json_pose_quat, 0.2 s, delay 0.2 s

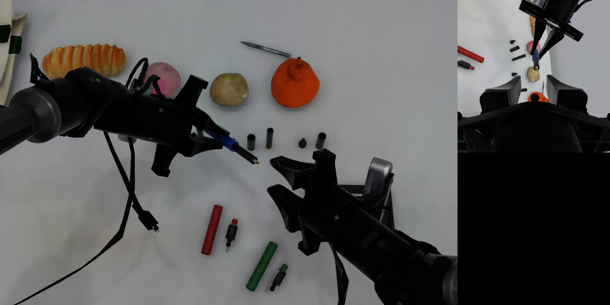R 276 -45 192, 69 58 -43, 57 -8 81, 37. L 360 44 153, 16 -68 -71, -71 42 -56, 14. Camera -1 6 841, 44 2 -90, 0 -100 -3
{"right": {"position": [0.276, -0.045, 0.192], "rotation": [0.114, 0.518, 0.669, 0.521], "gripper": 0.037}, "left": {"position": [0.360, 0.044, 0.153], "rotation": [0.078, 0.392, -0.838, 0.372], "gripper": 0.014}}

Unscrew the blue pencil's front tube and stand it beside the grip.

{"right": {"position": [0.279, -0.039, 0.192], "rotation": [0.113, 0.516, 0.660, 0.534], "gripper": 0.038}, "left": {"position": [0.354, 0.036, 0.154], "rotation": [0.081, 0.384, -0.842, 0.371], "gripper": 0.000}}
